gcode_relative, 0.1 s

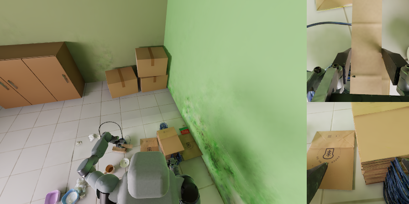R 305 -200 249, 81 13 -57, 15 -99 -2, 101. L 479 275 148, 1 -51 -86, -99 9 -6, 43. Camera -73 -1 1545, 66 -4 -75, -4 -100 3

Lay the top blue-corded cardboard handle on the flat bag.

T2 G91 G1 X0.5 Y-13.8 Z0.0 A0.0 B0.0 C0.0 S36.5
